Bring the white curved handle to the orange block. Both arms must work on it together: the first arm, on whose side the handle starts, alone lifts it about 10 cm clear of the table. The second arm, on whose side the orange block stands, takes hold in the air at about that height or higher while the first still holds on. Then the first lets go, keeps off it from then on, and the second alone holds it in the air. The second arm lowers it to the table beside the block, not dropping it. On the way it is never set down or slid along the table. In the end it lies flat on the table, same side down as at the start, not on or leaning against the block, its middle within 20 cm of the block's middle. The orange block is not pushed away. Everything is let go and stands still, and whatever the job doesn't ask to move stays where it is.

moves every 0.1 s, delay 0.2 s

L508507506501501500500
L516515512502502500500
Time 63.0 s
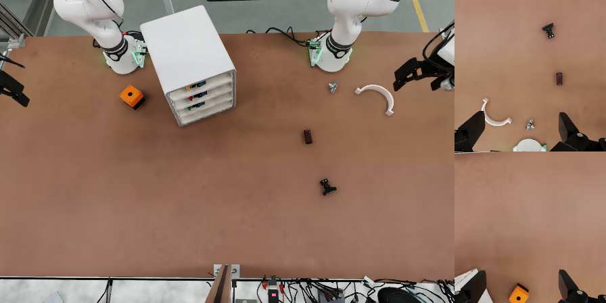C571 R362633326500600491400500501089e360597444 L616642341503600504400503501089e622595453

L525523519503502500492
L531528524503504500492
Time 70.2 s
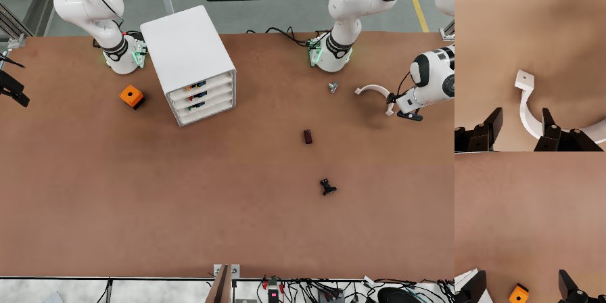C571 R362633326500600491400500501089e360597444 L684754396510593536404500528051e637600436

L501509504
L501508504
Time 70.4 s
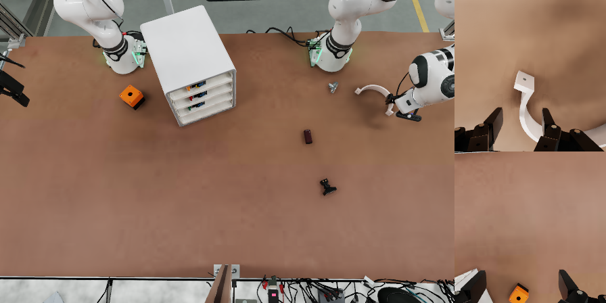C571 R362633326500600491400500501089e360597444 L684756396510593536404500528051e637601434

L501507503
L501505502
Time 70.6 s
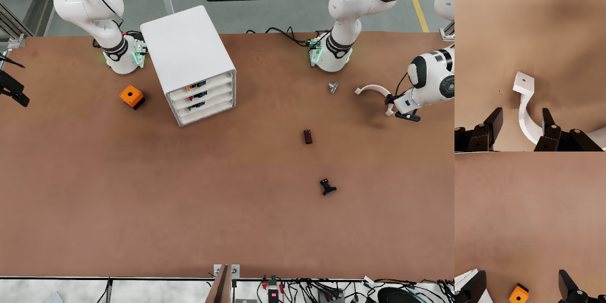C571 R362633326500600491400500501089e360597444 L684757397510593536404500528051e637601434

L500503501
hold
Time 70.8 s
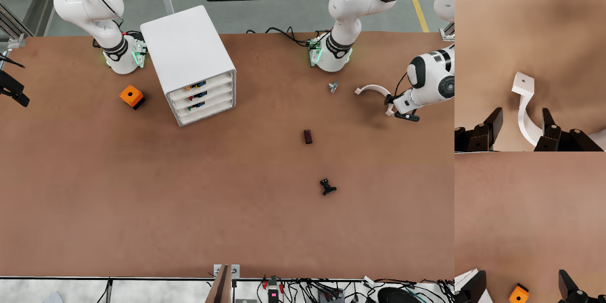C571 R362633326500600491400500501089e360597444 L684758397510593536404500528051e638602433

hold
L500500500500498499460
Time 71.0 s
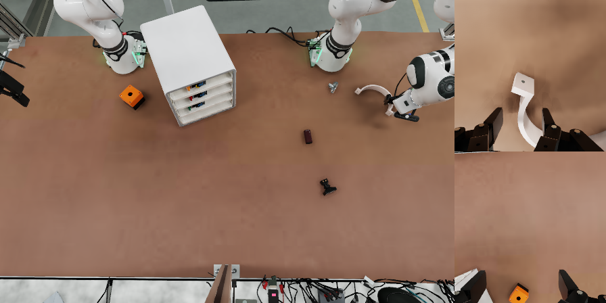C571 R362633326500600491400500501089e360597444 L684759397510593536404499528051e638602433

L500500500500498499460
L500500500500498499460
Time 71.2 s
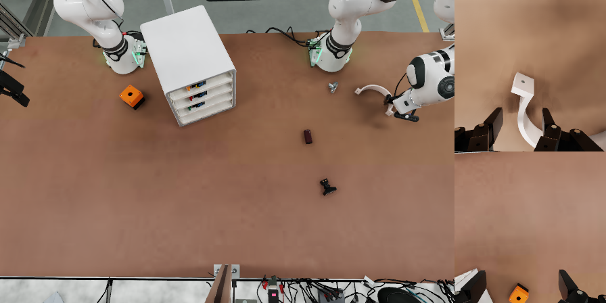C571 R362633326500600491400500501089e360597444 L684759397510593536404499528050e638602432

L500500500500498499466
L500500500500498500481
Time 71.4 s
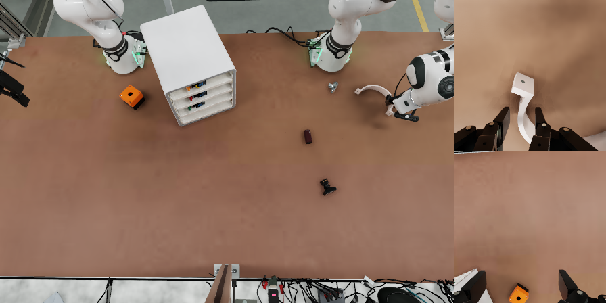C571 R362633326500600491400500501089e360597444 L684759397510593536404500528018e638602432

L500500500500499500489
L500500500500499500492
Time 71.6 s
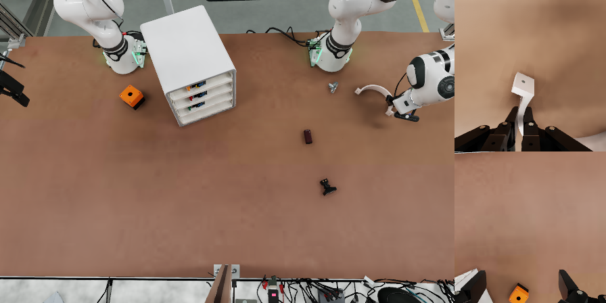C571 R362633326500600491400500501089e360597444 L684759398510593536404500527008e638602432

L500500499500499500492
L500500499500500500492
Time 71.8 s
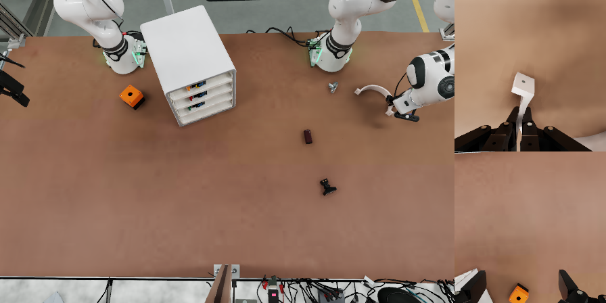C571 R362633326500600491400500501089e360597444 L685759398510593536404500527008e638602433

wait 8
R506503501501501500500 L499486499
R512507502503502500500 L499473499
R519510503504503500495 L494459499500499500492
R524513504505504500495 L488447498
R526514505506504500500 L482440498499498500492
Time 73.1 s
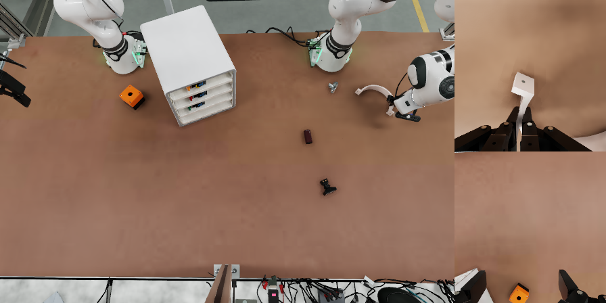C571 R364634326500600492400500502089e360597444 L686757397510592537403500526008e637601434

R519510505505504500500 L481449499
R518510505505504500500 L472455498498497501492
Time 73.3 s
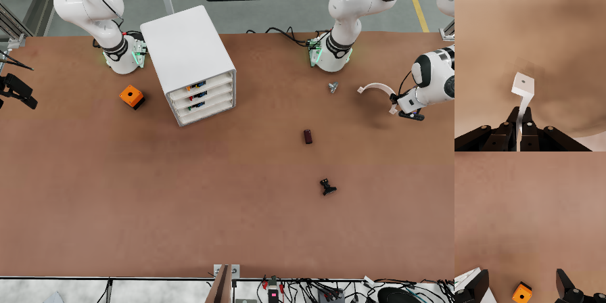C571 R368636326500600494400500503084e361597443 L685750396510592538403500525008e636599439

R519509505505505500500 L463461498499495501492
R522511505506505499500 L454464498499494502492
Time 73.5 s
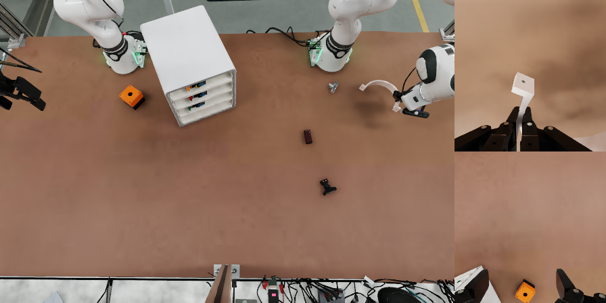C571 R370638326500600496400500504084e361598442 L684743395510592537403501524008e634598445

R519508504505504499500 L457472499499495502492
R520509503505504499500 L453475498498495503492
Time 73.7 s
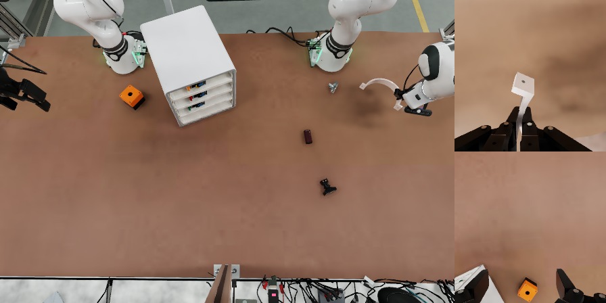C571 R372640327500600499400500506084e361598441 L680739394510592538402502521008e633597449

R521509503506504499500 L449478499498494503492
R524510503506505499500 L444478498498493503492
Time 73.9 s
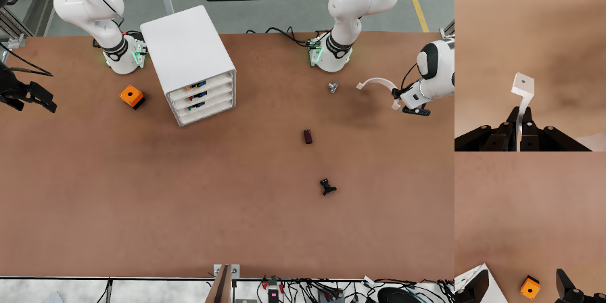C571 R375642327500600500400500507084e362598440 L675736393510592538402503519008e631596451

R521507502505504498500 L452481500499494503492
R522507501505504498494 L451482499499494503492
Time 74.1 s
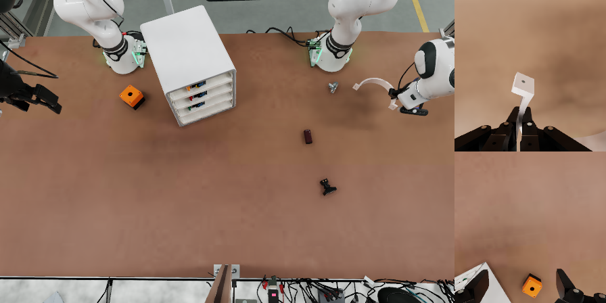C571 R377644328499600503400499509084e362599439 L669734392508592538401502516008e630596453

R522507501505505498494 L449483499499494503492
R525508502506505498494 L445483498498493503492
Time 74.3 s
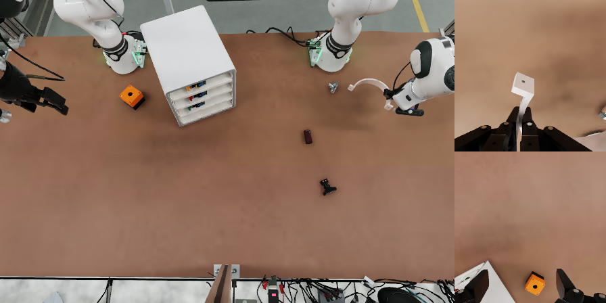C571 R380646328500600505400499510084e363599438 L663732391508592538401503514008e629595454

R521505501505504498500 L453485500499495503492
R522506500505504498500 L452485500499495503492
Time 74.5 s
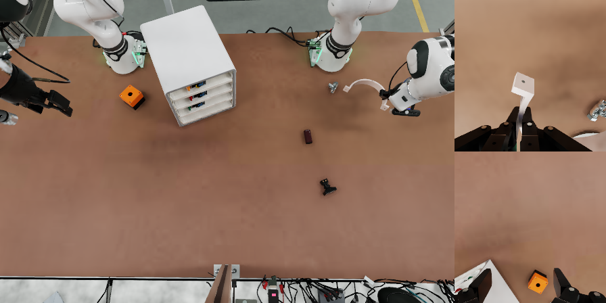C571 R382647328500600507401500512078e363599437 L657731389506592539401502510008e628595455

R522507500506505498500 L450485499499494503492
R524509501506505498500 L445485498499493503492
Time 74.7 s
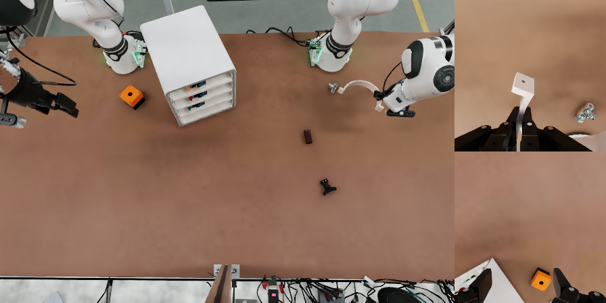C571 R385649329501600509401500512078e364600436 L651730388506592539400503508008e627595456

R521506500505504499500 L454486499499494503492
R522507500505504499500 L453485498499494503492
